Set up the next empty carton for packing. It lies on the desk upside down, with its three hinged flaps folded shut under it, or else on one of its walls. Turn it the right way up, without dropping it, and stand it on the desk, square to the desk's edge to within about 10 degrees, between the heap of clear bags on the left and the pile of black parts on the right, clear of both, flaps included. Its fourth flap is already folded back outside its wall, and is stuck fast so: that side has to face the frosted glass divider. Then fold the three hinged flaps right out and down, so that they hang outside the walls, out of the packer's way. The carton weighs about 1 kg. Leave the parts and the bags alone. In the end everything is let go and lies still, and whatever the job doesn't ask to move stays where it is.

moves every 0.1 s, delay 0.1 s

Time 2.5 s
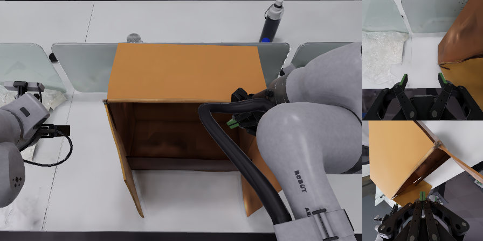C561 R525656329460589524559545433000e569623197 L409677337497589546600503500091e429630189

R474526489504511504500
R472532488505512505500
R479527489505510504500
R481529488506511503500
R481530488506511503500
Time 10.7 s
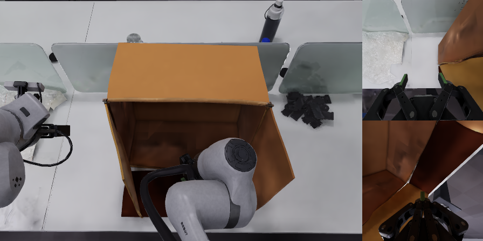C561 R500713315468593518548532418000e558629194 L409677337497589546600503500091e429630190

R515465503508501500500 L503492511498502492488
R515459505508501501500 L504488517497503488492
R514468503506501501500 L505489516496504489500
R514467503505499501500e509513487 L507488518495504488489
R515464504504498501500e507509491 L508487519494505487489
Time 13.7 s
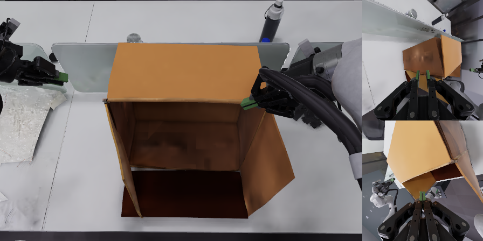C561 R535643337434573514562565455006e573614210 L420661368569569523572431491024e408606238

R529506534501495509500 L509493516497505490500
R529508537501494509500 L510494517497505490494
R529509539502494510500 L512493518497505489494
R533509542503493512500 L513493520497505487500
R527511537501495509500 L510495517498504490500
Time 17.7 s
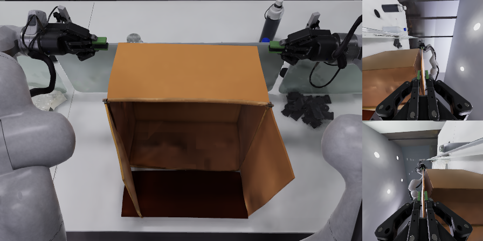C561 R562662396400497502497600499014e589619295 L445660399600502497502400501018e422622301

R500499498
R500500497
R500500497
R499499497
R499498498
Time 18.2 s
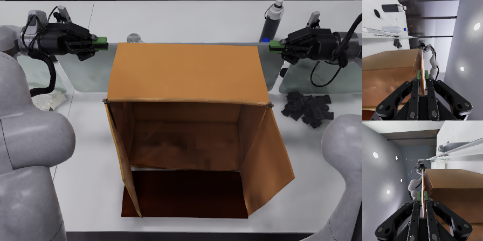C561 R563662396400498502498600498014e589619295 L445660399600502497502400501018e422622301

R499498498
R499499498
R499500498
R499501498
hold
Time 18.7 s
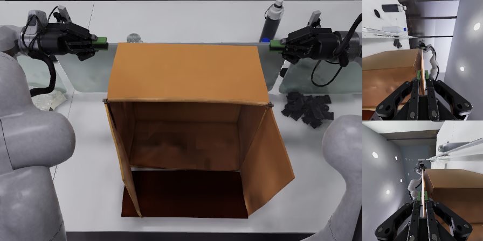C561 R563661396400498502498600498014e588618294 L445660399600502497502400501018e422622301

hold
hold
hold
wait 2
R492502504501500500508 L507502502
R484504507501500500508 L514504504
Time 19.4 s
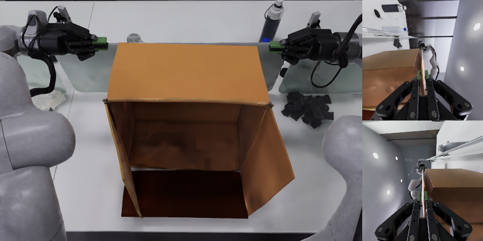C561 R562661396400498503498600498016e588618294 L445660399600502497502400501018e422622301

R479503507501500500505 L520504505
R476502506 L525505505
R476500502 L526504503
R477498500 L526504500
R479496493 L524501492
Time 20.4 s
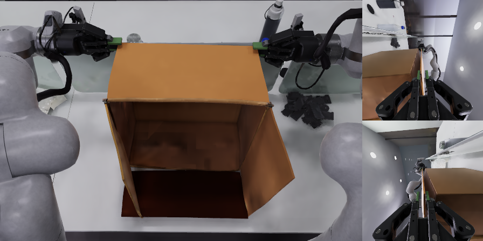C561 R549661393400499502498600497021e585614289 L456659398600501496501400502018e425619297

R496500488 L507503479
R496500490 L507503481
R496500490 L506503481
R497500490 L505503481
R497501490 L505503482
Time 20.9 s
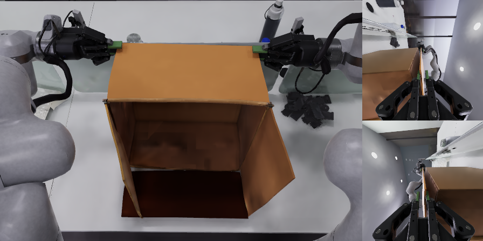C561 R549661389400498503498600497021e585612285 L457659394600501497501400502018e425616293

R498501493 L504503485
R498501496 L504503488
R499501498 L504503490
L504503490
R499501500502500500479 L504503491502500502482
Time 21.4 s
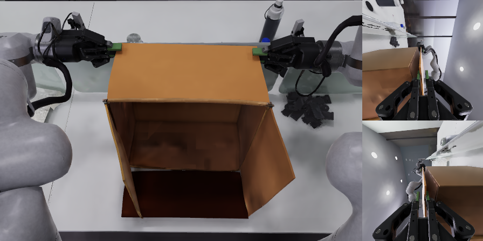C561 R548661388400498503498600497021e585612283 L457659392600501497501400502018e424615291

R499501500502500500479 L504503493501500502482
R499500500501500500482 L503502495501499501486
R500495501501500501493 L502499497500500500494
R500495502501500501494 L503499498500500499494
R500495502501500501494 L503499498500501499494
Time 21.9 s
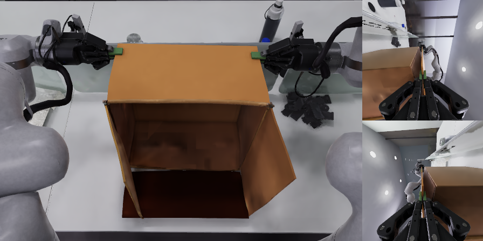C561 R548662387400499503499600498006e585611283 L457660390600502498502400501007e424614289

R500495502501500501494 L503499499
R500495502 L503499499
R500495502 L502499499
R499496501 L502499500
R499496501
R498496501
R498496501
R498496501
R498496501
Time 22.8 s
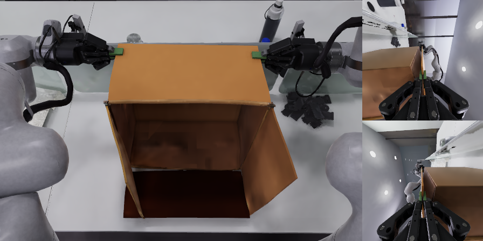C561 R549662387400499503499600499006e584611283 L458660390600502498502400501007e424613288

R498497501
R498498500
R498498500 L501501502
R498499500 L501501502
R498499499 L501502502
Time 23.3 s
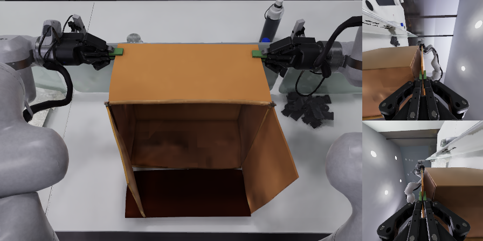C561 R549661388400498503498600500006e584612283 L458659389600501497501400501007e424613288

L501502503
L501502503
L501502503
L501502503
L501502503
L501502503
L501502503
L501502504
R499497509491500500494 L501499512492498501494
R499493518482501500494 L501495521483497501494
R498490526476503500494 L501492530477495502494
R498491531473505498494 L500490537474493503494
R497494533472509497494 L499492541473490504494
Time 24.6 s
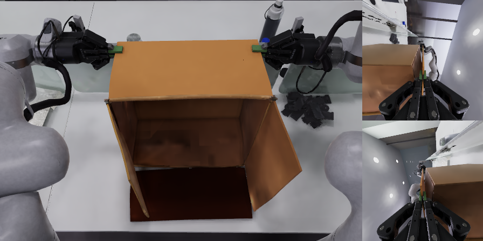C561 R548658392400499505498599483007e584612284 L458657392600501499501401517007e424614289

R495496534471511497494 L497497543472488505494
R495499534472513495494 L496502544473485507494
R495502534473515494494 L496506543473484508494
R496506531473517492494 L497510540474484509494
R497509528474518491494 L496511535474484509494
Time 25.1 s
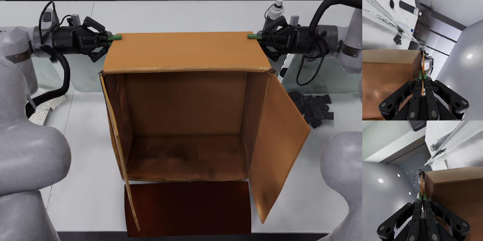C561 R546658404402508516499588453007e582612284 L455659404599509512502411546007e425614289

R497515522474517490494 L496514530475484511493
R497519517474517489494 L495518525475484513493
R497527512474516487493 L494524519475485515493
R497532509474516486493 L493526515475485515492
R498540504474514485492 L493532510475485515491
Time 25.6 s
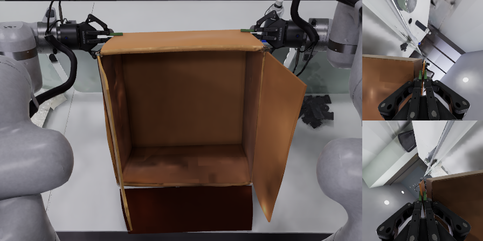C561 R543664412407523528498574433008e580611283 L454666412594525524503426567010e426613288

R499546500474512484492 L493537505475485515491
R502552495474510485492 L495540498476487513490
R504555493475508485493 L496541493477488511490
R505550493479506487493 L497533492481490509490
R506553494480504489493 L498533491482492507491
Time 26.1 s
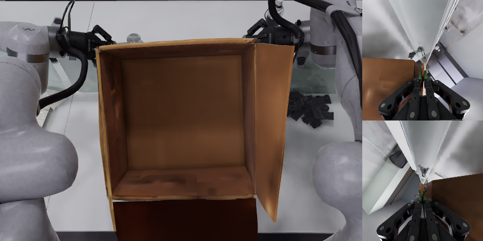C561 R541678412414544527499551414007e578611283 L451685413584548526503449586010e429613288

R507556495481503490493 L499534490482493506491
R508560495481502490493 L500538490481494505491
R508550497484502490494 L501529494485495505492
R508550496485501491494 L501531495486496504492
R508550495485501492494 L502533495487496503492
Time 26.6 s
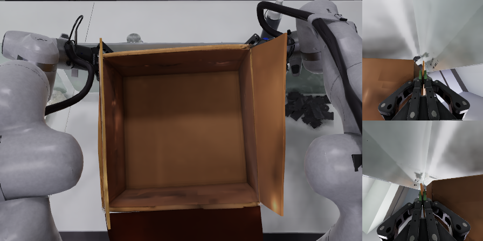C561 R540694410417552520500536407007e577614288 L451699408581556520501465594009e430614290

R508554494484500493494 L501538494486496502492
R507546494486500494494 L501530496488496502492
R506547493486500494494 L501531495487496501492
R506547491485499495494 L501533494487497501492
R506550488484499495494 L502537492486497500492
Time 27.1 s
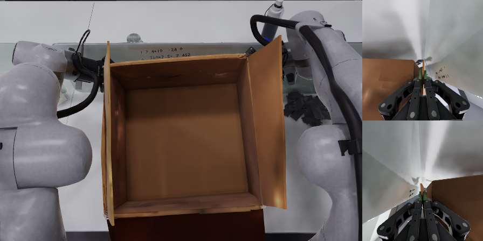C561 R541709408418556514501525403007e576617295 L451714404579559515500476597009e433618294

R506542489486499496494 L502529494488497500492
R507543488486499496494 L502530494487497499492
R507544486486499496494 L503531493487497499492
R507548484485499496494 L503536491486497499492
R507540486487499496494 L503528494488497499492
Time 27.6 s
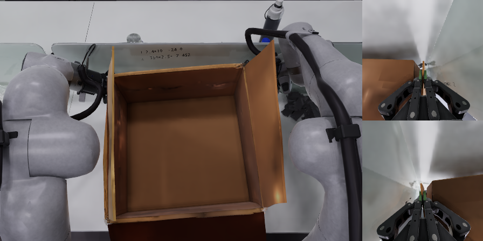C561 R540724405419558506502514401007e575622301 L450728400578561508500487599009e434622300

R507542488485499497494 L503531496486497498492
R508544489483499497494 L504533498484497497492
R508539491483499497494 L504528501484497497492
R508542493482499497494 L504531504483497497492
R508545494481499498494 L504533506482497497492
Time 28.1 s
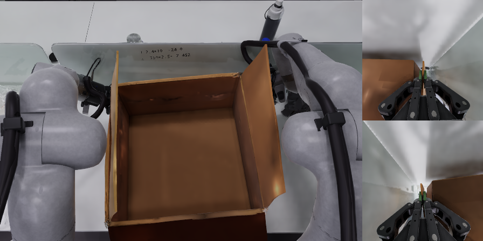C561 R540738402419559498502500400007e575629308 L450742395579562500499500600009e435629307

R508544494482499498494 L504533506482497498492
R507543493482499498494e502533526 L504532506483498498492
R507538493485499498494e502529522 L503528507486498498492
R507533493487499498494 L503523507488498498492
R507526493491499498494 L503517508492497498492
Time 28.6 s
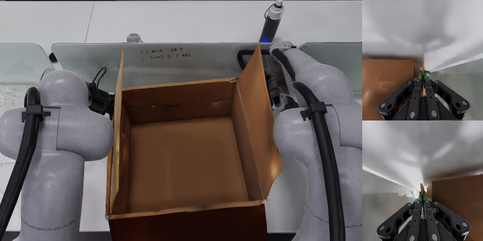C561 R540753402419558490502486401007e575639316 L450756394579561492499514599009e435638315

R507521494493499498494 L504513509494497498492
R507517497497499498494 L504508512498497498492
R507514501500499498494 L504506516501498498492
R507512504503499498494 L504505519504498498492
R507513505506499499494 L504506521507498498492
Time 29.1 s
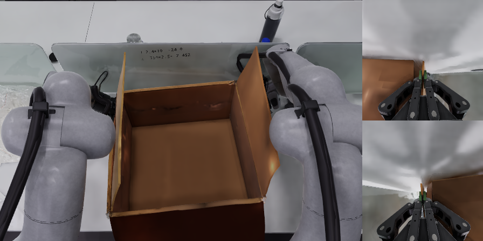C561 R541757402419558489503485401007e575642319 L450760395579561492499515599009e435641317

R507513503505500499494 L504507519506498498492
R507514503506500498494 L504507519507498499492
R507514504507500498494 L503508519508498499492
R507513502506500498494 L503509517507497499492
R507512501506500498494 L503509516507497499492
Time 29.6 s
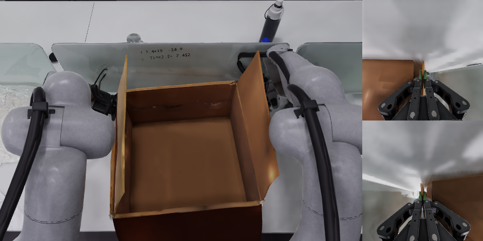C561 R541758406419558494503494400007e575643319 L451760399579561497499506600009e435641317

R507512501507500498494 L503509514507497499492
R506509500508500498494 L502508512507498500493
R506507499508500499494 L502507509506498500493
R505505498506500499494 L502507507505498500494
R505504498505500499494 L501507507504498500494
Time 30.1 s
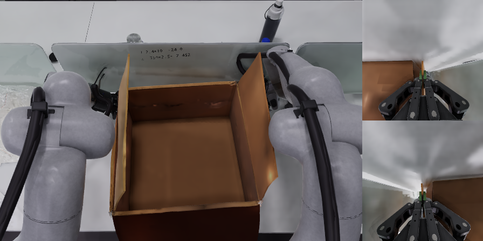C561 R541759406419559496503498400007e575643319 L451760401580560500499502600007e435641318

R505504498504500499494 L501507506504498500494
R505503498504501499494 L501507506504498500494
R505503497504501499494 L501507506504498500494
R505503497503501499494 L501507506504498500494
R505503497503500499494 L501507506504498500494
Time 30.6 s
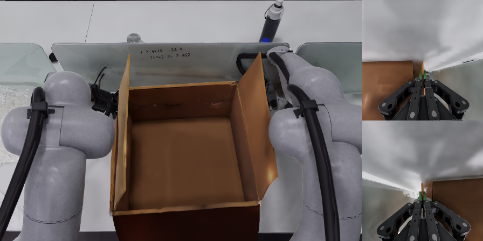C561 R541759406419559496503499400006e575643319 L451760401580560500499501600007e435641318

R505503497503500499494 L501507506504498500494
R505503497503500499494 L501507506504498500494
R505503497503500499494 L501507506504498500494
R505503497503500499494 L501507506504498500494
R505503497503500499494 L501507506504498500494
R505503497503500499494 L501507506504498500494
R503502499502500499514 L501504503502499500514
R500500500500500500508 L500501500500500500508
R502500500500500500507 L498501499500500500506
R505502498 L497500499
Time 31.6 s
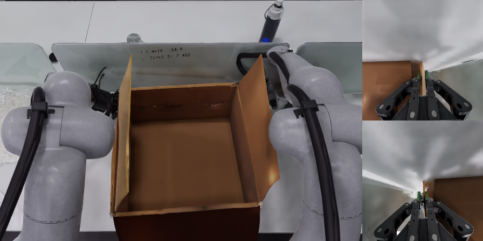C561 R541759407419559497503500400014e575643319 L450760401580561500499501600014e435641318

R521503497 L483500499
R536503498 L468499499
R549498497 L455493498
R561498497 L443488498
R566498495499500496500 L440485499
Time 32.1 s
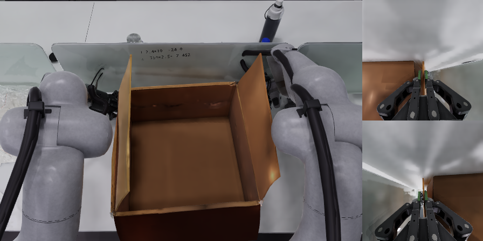C561 R544755408417555497503499400014e577643319 L445759400580559499499502600014e432640317

R562485491499499495500 L446467496
R555470487499499494500 L454452495
R547458481499498492500 L465438491501500505500
R542450476498499489500 L473431488501499508500
R537448469498499485500 L482428483500498511500
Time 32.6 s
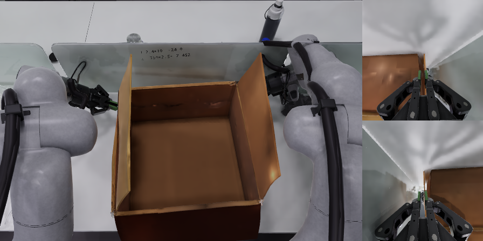C561 R556743410417555498503501400014e581639316 L433745399580560499501501600014e427635313

R534448463498499482500 L489429477500497514500
R531450459498500480495 L493431475500496516495
R529451457498500479495 L494433475501495517495
R530454458499501478494 L493434476501495517495
R531455460499502477500 L492434476502494517500
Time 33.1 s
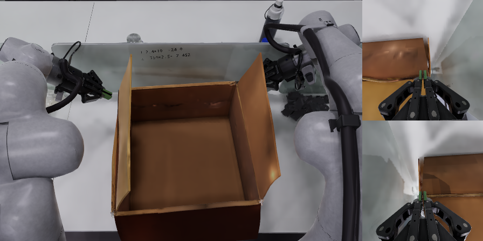C561 R560715402427569496506500400009e579622300 L435715392569573497502503600008e426617292

R532456462500502477500 L490435478502494517500
R532456464501502477500 L490434479503494517500
R532456465501502477500 L490434480503494517500
R532456466501503477500 L491433482504494517500
R531456467502503477495 L496434483504494518494
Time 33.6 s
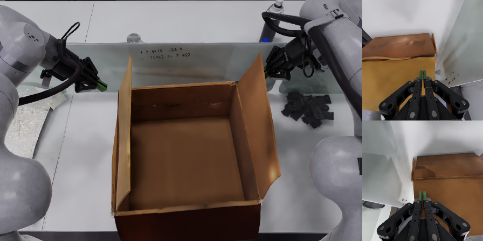C561 R563692393444583496507499400007e579610281 L437690383554584496501504600007e421607270

R529456467502502477495 L499434483504494519494
R525456465501502477495 L506437482504495520500
R521457463501501476500 L511438481503495521500
R514459462501501475500 L519443481503496523500
R509460462501501474500 L526448482503496524500
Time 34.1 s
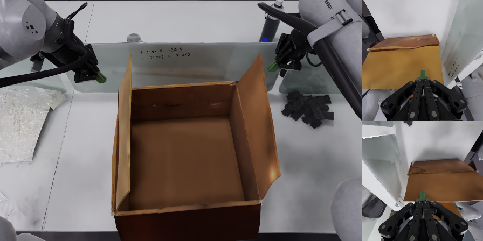C561 R564670382466594498506500400000e580605264 L445668372533594498499503600001e417604255

R500472467501502477500 L529461487503496523499
R494484473501502479500 L530471492503495521499
R493494480501502481500 L526480497503495518499
R491508485500501482500 L526488501502495517499
R489516488500501484500 L528493504502495516499
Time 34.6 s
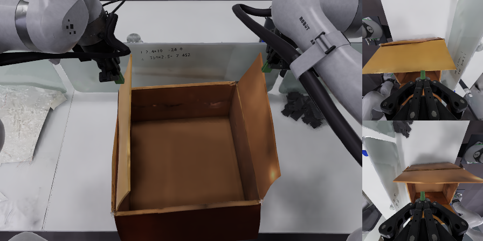C561 R552658371485599499506500400000e579604254 L461658362511599498499503600001e419604251

R488521490501501485500 L529497507503496516499
R497533492501501485500 L523511510503496516499
R506541495502501485500 L516522512503496517499
R514545499503501486500 L509528512503496516499
R519535503504500489500 L501521514503496512499
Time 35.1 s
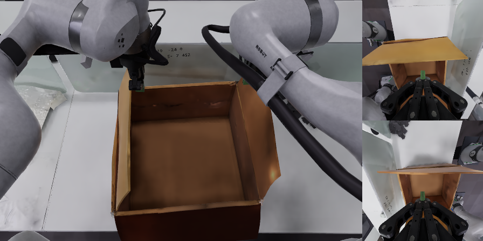C561 R542667366498600496505496400000e577604253 L473664359493600497499503600001e424604254

R523531505504500490500 L494519514503496509499
R525527506505500491500 L489517514504497507499
R525526506505500492500 L486516514505497506499
R524525506505499492500 L488515514505497505499
R523522505504499493500 L490513515506497504499
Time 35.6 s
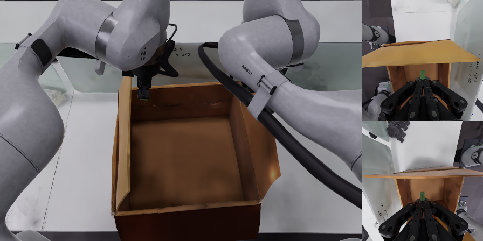C561 R543675365503600497504496400000e577604253 L472672358484599494498505600001e426604256

R523520506504499493500 L492511516506497504499
R522518506504499493500 L492509516506498504499
R522517507505499493500 L492509516506498504499
R522516507505499494500 L493509517506498503499
R522516507504499494500 L493508517506497503499
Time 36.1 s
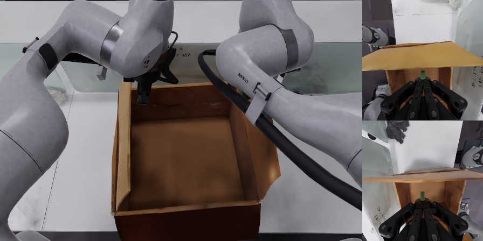C561 R543679365505600497504497400000e577604253 L471676358481598494498505600001e427604256

R522513506504499494500 L493505517506497502499
R522510507504499494500 L494502517506498502499
R521508507504499495500 L494500518506498502499
R521507508504498495500 L494499518506498502499
R521507508504498495500 L495499518506498501499
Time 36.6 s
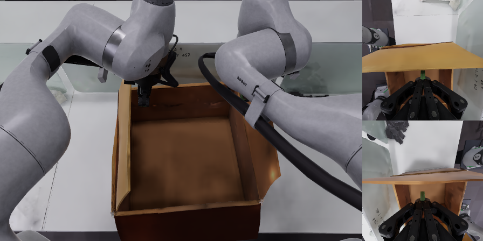C561 R544681364506600496504496400000e577604253 L471677358480598494497505600001e427604256

R521507508504498495500 L495499518506498501499
R518507506503499496500 L495500515504498501499
R514505503502499497500 L496500510503498501499
R509502502 L498500506
R505500501 L500500502
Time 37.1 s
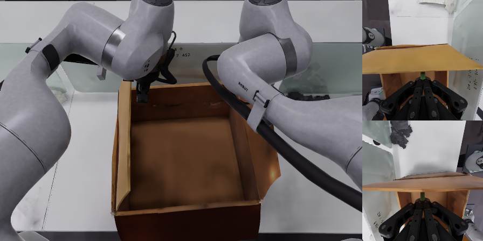C561 R548683366510599500504499400000e577604252 L469677362479598499496500600001e427604257

R501499500
hold
hold
hold
hold
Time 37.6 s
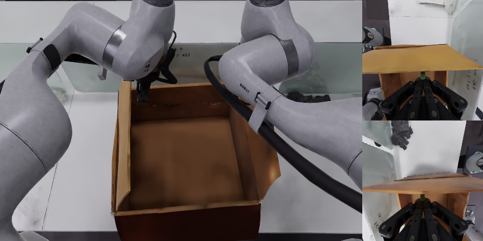C561 R549683366511599500505500400000e577604252 L470677362479598499495500600001e427604257

R509499501 L489498499
R519499502500500499500 L478496499499500501499
R528498503500500498500 L468495497499500502499
R533497502500500497500 L462494494499500503499
R535502501500499500500 L455493491499501500499
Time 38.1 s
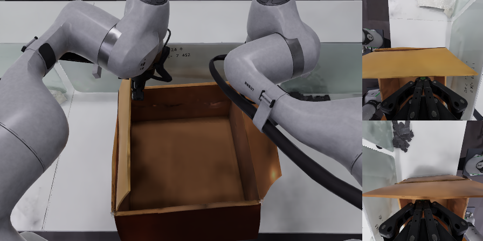C561 R555682367512599501505500400000e578604251 L463676364477597500493499600001e426604255

R537507500500499503500 L451493488498502497499
R539511500500500505500 L448494487498502495499
R538517499500500506500 L446499487499502493499
R534521499500500507500 L448504487499503492499
R529524499499500508500 L451508488500503490499
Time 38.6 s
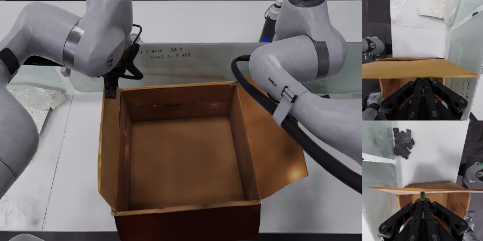C561 R570686368510599501506500400000e580604250 L447674363479598499492499600001e421604250

R524527499499500509500 L455513488500503490499
R521530499499501509500 L458518489500503489499
R519532501500501509500 L461520489500503489499
R517536502500501508500 L465525489500503488499
R516538503499501508500 L468528490500503488499
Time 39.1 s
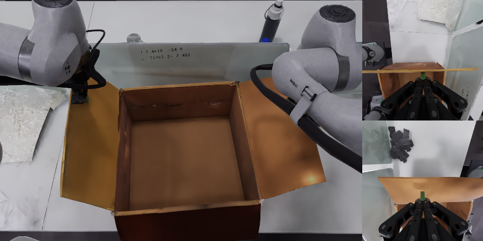C561 R582696368503600501506500400000e582604250 L427679362486599500492499600001e416604244

R515540504499501507500 L471530490500502489499
R523528505499501506529 L474534491500502489499
R532517506499501504529 L478537492500502490499
R539507506499501504526 L480539493500502490499
R541497502500501503540 L484542494501502490499
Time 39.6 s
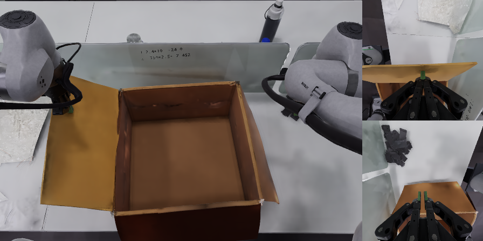C561 R594707367498600500507500400023e583604253 L412692360495600499493500600001e413605242

R540490500500501503538 L487544495501502490499
R538485497500501503529 L489546497500502490499
R533479490499501502540 L493548498500502491499
R529473482498501502539 L497549499500502491499
R525468476498501502529 L499550500500501491499
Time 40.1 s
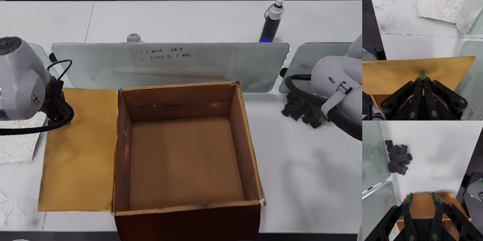C561 R609704365497600501506501400066e584604252 L407707358502600500493500600001e413605244

R517473481498500501520 L504550500500501492499
R509481487498500501509 L507550501501501493499
R502490493 L510549501501501493499
R500495496 L518546502500501493499
R500498497497500500500 L525544502500501493499
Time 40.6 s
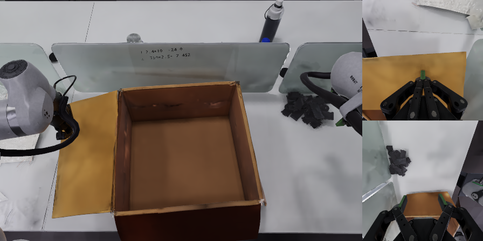C561 R614697361496600502506502400091e586604247 L408727358509600500494500600001e415604253

R500498497 L529541503500501494499
R500497498 L534538504501501494499
R500497500 L537535504501501495499
R500498502 L539532504501500495499
R500499502 L528522503501500496499
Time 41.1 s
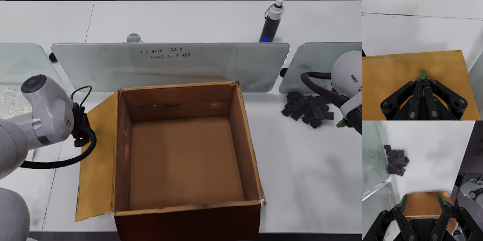C561 R614697360495600500506500400091e586604247 L420741359514599500494500600001e419605263

R500500502 L517513502501501497499
R500501502 L495495501501501497528
R500502502 L480481500501500497528
R499501501 L472473499501500497524
L469463496500501497536
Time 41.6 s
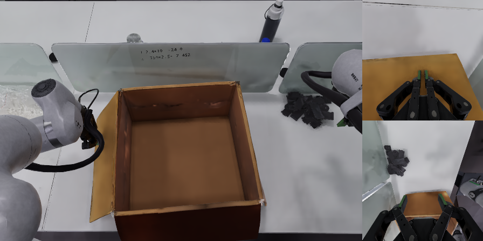C561 R614697360496600500506500400091e585604247 L419742359514599501494500600025e420605265

L470456492500501497526
L474455490500501497518
L478452487500501497522
L481451485500501497514
L484452484499500497512
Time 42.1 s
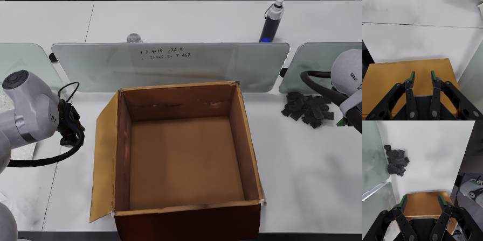C561 R614697360496600500506500400091e585604248 L409730358514599501495499600058e415604255

L485451483499500498515
L486452482499500498513
L488455483499500498513
L492465487500499498506
L494470488499499499512
